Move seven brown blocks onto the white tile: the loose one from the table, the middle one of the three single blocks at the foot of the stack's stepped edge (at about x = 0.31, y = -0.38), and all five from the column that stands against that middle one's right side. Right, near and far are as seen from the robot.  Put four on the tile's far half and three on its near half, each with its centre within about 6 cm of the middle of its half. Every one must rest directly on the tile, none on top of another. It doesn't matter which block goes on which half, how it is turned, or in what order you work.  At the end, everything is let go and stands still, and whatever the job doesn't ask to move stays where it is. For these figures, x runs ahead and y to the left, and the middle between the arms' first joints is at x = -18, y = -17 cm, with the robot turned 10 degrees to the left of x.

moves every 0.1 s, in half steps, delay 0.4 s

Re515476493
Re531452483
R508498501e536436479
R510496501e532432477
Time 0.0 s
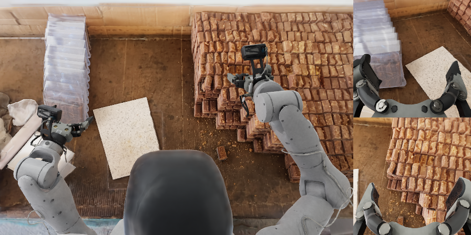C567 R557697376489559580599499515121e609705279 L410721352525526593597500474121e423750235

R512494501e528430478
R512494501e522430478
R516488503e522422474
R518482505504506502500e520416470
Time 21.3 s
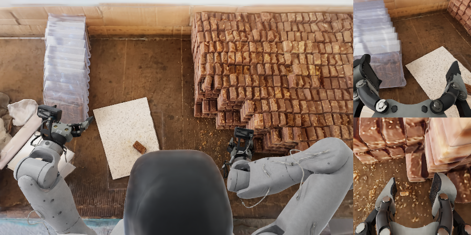C567 R565773340515558580598499482060e599671291 L410721352525526593597500474121e423750235

R485494509
R485494509e498508502
R485494507e498508502
R488496501
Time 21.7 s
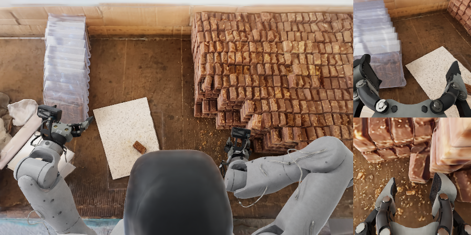C567 R562773341515558580598499482061e598672292 L410721352525526593597500474121e423750235

R490500495
R485504491
R481504491
R485498485
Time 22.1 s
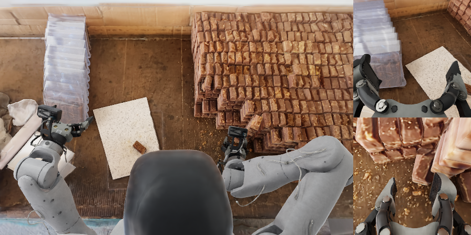C567 R559772342514557581598500483061e598673292 L410721352525526593597500474121e423750235

R492492479
R497492482
R503482482
R506470475
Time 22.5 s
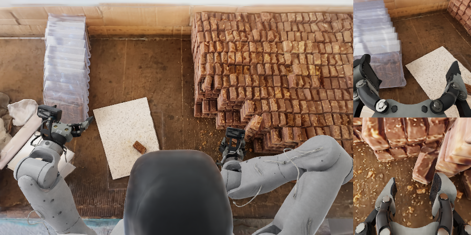C567 R557772340515557581598499483061e597674293 L410721352525526593597500474121e423750235

R505478484
R504490494
hold
hold
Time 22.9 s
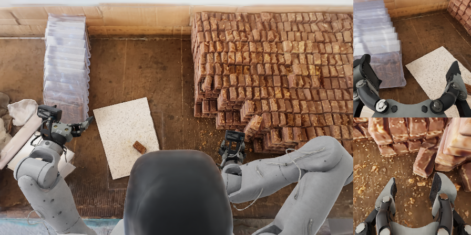C567 R557769336514557581599499483061e598674292 L410721352525526593597500474121e423750235

hold
hold
R504476500494506500483
R508454497490512503483
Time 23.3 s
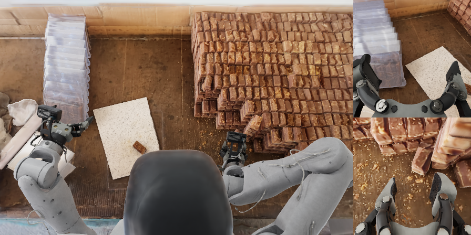C567 R557768335514557581599500483061e600671291 L410721352525526593597500474121e423750235

R508416503491518507489
R512396501487524507500e510398447
R511378507489526507500e499384438
R509370511488524505500
R530396520491520507500
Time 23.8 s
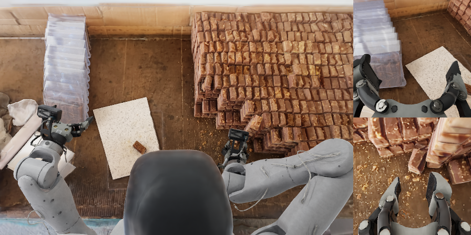C567 R559763334519562576597498477045e601666287 L410721352525526593597500474121e423750235

R553420530495518506500e518446422
R542458521498514504500e502462454
R517476515504506500500
R500496504
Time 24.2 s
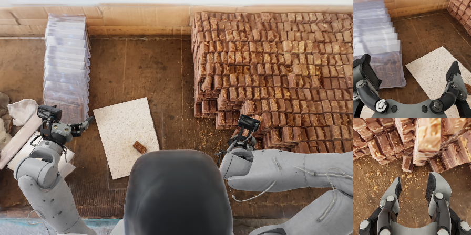C567 R563743333530572562591497460044e603648276 L410721352525526593597500474121e423750235

hold
hold
R507510513
R514522525
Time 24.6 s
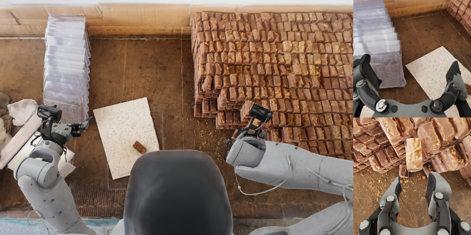C567 R569735336532574559588499453044e605643268 L410721352525526593597500474121e423750235

R516530523e477488516
R513530517498498500500e467476517
R513520517
R511516515
R505512508498500500474e477486510
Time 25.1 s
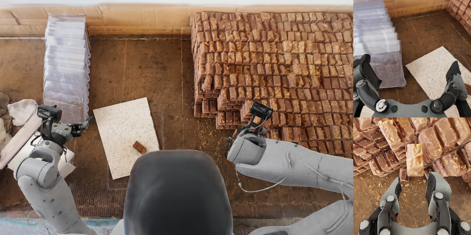C567 R570739339531574559588500453044e604643269 L410721352525526593597500474121e423750235

R502506500498500500474e478484506
R502498500500500498483
R500500500500500500485
R500500502500500500486
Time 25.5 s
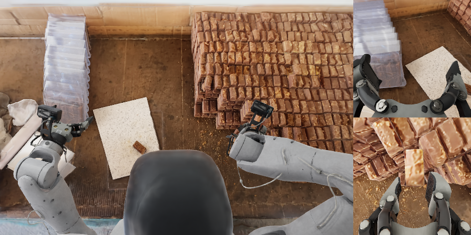C567 R572742342531575559589500454035e600641272 L410721352525526593597500474121e423750235

R500500502500500500486
R498488498
R496476494
R487462489e468456476
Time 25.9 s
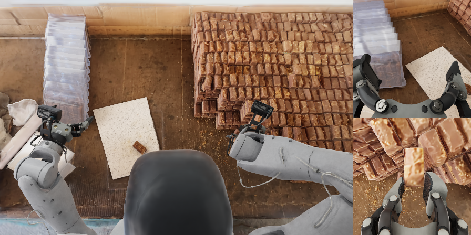C567 R572742342532574559589499454033e598638271 L410721352525526593597500474121e423750235

R477456484e456444471
R485468491
R494486498
hold
hold
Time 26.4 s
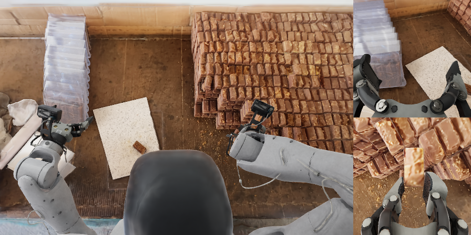C567 R570736340531575558589499453033e596634269 L410721352525526593597500474121e423750235

hold
hold
R476504498500494500490
R452510496500488500490
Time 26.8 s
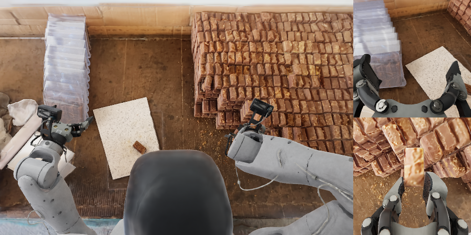C567 R569734340532574559589499454033e592631268 L410721352525526593597500474121e423750235

R433516495500482500490
R427518494500480500490e448490528
R429518494500480500490e444488527
R431516495500480498490
R429518494498480498490
R425518494498478498490
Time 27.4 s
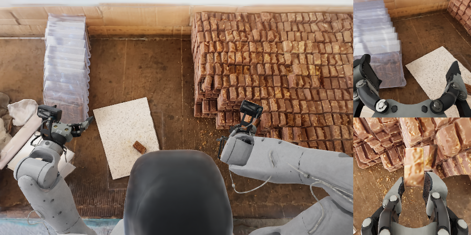C567 R559736340526574562592500462033e588631271 L410721352525526593597500474121e423750235

R424516498500480500490
R424516498500480500490
R425518496500480500490
R425516496500478500490
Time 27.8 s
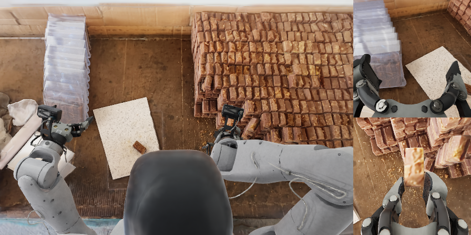C567 R544739338516575565597499477033e578630277 L410721352525526593597500474121e423750235

R423516494500478500490
R423516494500478500490
R423518492500478500490
R425518490500478500490
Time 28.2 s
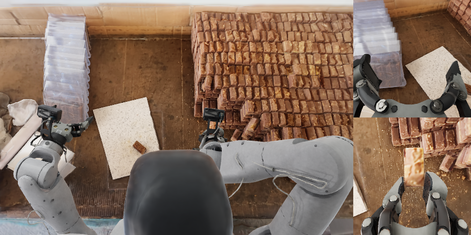C567 R531742337508574566599499489033e571632282 L410721352525526593597500474121e423750235

R425518488500476500490
R425518488500476502490
R425516488498476502490
R425516488498476500490
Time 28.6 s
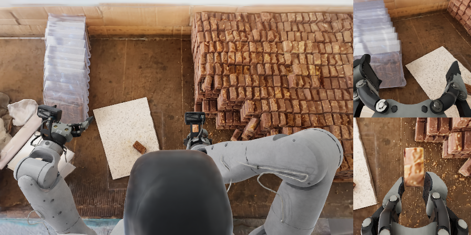C567 R516744336498574567600498504033e564634286 L410721352525526593597500474121e423750235

R425516486500476500490
R424518484500476500490
R426518484500474500490
R426516484500474500490e471522514
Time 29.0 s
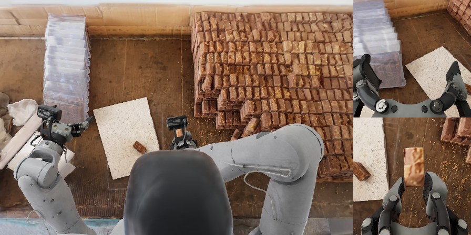C567 R499748334485574565597499523033e556637289 L410721352525526593597500474121e423750235

R428516482500474500490e473524514
R430516482498476500490
R430516482498476500490
R428514482500476502490
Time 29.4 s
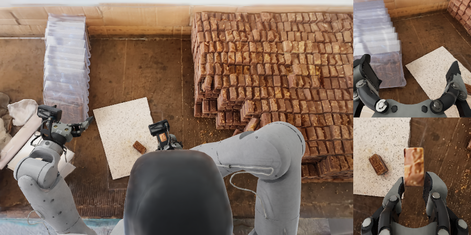C567 R484751330474574562591498541033e548640291 L410721352525526593597500474121e423750235

R430514482500476502490e477528514
R430516482500476500490e481534518
R430518484500476500490
R430518482500476500490
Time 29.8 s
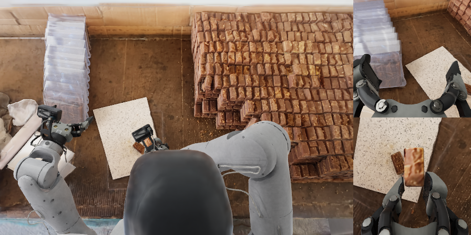C567 R472753327465574557584499554033e543644293 L410721352525526593597500474121e423750235

R439528487500480500490
R451538494500484500490e486554523
R463540495498488500490e498558528
R478526496496496502490
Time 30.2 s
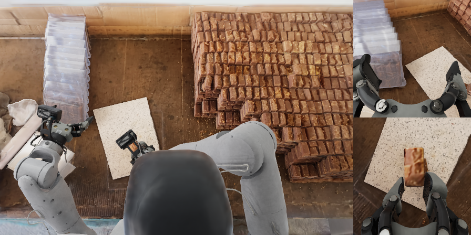C567 R456756323454574549571499570033e537650295 L410721352525526593597500474121e423750235

R486522499
R490526501e505538518
R494526502e512544519
R496522502498500500490
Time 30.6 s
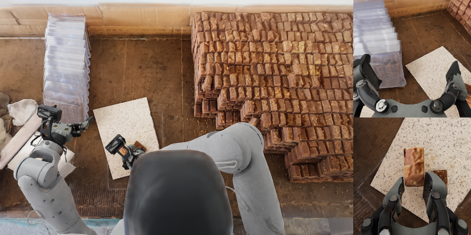C567 R449762322450574544565499576033e534658298 L410721352525526593597500474121e423750235

R496518502
R496516502e511530511
R496518502e513534513
R496516502
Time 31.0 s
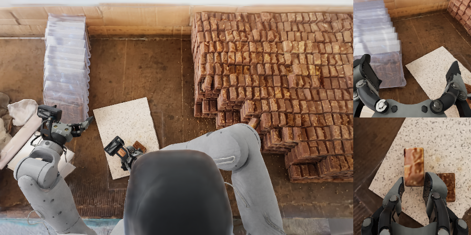C567 R447767322449574544564499576033e535664300 L410721352525526593597500474121e423750235

R498512502
R500506502
R500504504e508512505
R500502504e510510505
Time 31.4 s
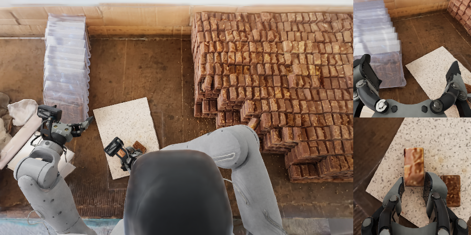C567 R446770322449574544564499577033e535668302 L410721352525526593597500474121e423750235

hold
hold
hold
R500500502500500500514
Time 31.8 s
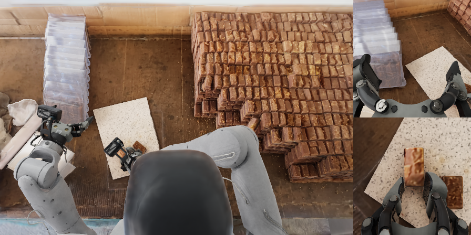C567 R446770322449574544564499577033e536669302 L410721352525526593597500474121e423750235

R500500502500500500513
R500500500500500500510
hold
hold
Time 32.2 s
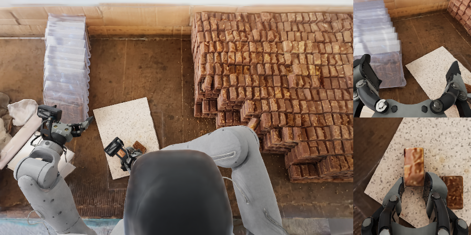C567 R446770322449574544564499577035e536670302 L410721352525526593597500474121e423750235

hold
hold
R507476493
R515452489
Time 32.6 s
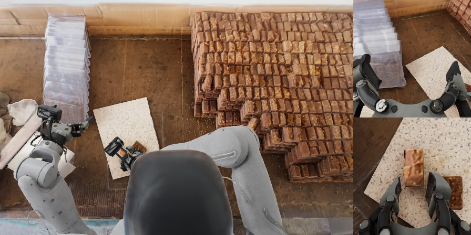C567 R446770322449574544564499577044e537669302 L410721352525526593597500474121e423750235

R542432495500508502500
R566428501502518502500
R575450512502524502500
R570472518500526502500
R568486519500526500500
R566488517500526500500e530482496
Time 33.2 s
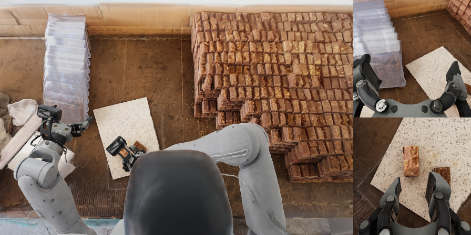C567 R452761321451574546567499574044e542664302 L410721352525526593597500474121e423750235

R569492514500528500500e525476492
R568488521504524500500
R570490520502524500500
R572490520500528500500e529480492
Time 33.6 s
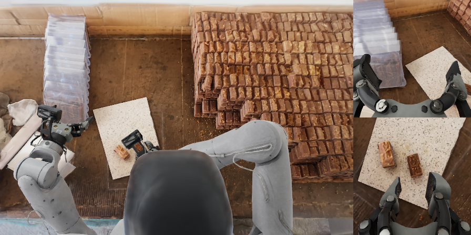C567 R468756324462574555582499558044e554661303 L410721352525526593597500474121e423750235

R568490517500526500500e517470489
R568486521504524500500
R572488520502526500500
R574490516500526500500e517466483
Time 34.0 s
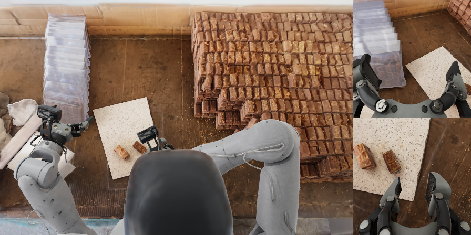C567 R482754328473574562591499541044e560659302 L410721352525526593597500474121e423750235

R573488514502526500500e506452477
R576482518504526498500
R575486514502526500500
R549490510502516500500e498464480
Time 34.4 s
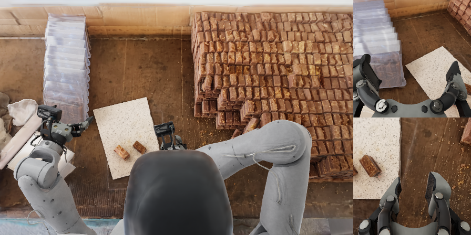C567 R496752332484574566597499524044e566655300 L410721352525526593597500474121e423750235

R551492506502516500500e490456477
R565486509504520498500
R577486510502524498500
R553490506502516500500
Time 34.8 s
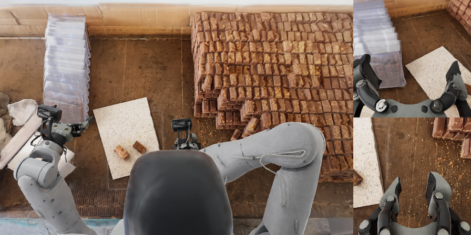C567 R509750334495573568600499508044e569649296 L410721352525526593597500474121e423750235

R552490504502516500500e506474479
R566490501502520500500e510470475
R579484504502522500500
R554490504502516500500
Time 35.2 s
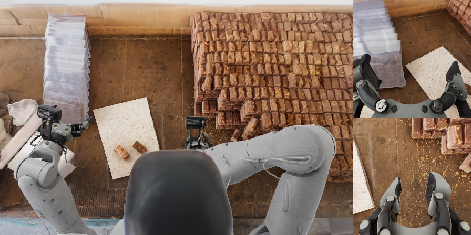C567 R520748335505572569600498495044e570643292 L410721352525526593597500474121e423750235

R554490504502516500500
R566488499502520500500
R578486500502524500500e530480472
R552490500500516500500e516484479
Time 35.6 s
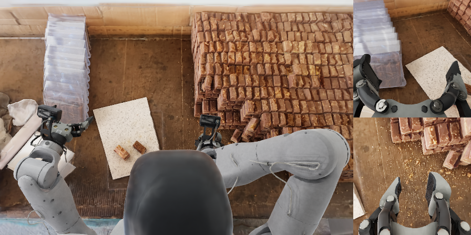C567 R533746336514572568598498482044e574640288 L410721352525526593597500474121e423750235

R554490500500516500500
R566488499502520500500
R574488498502522500500
R554490500502516500500
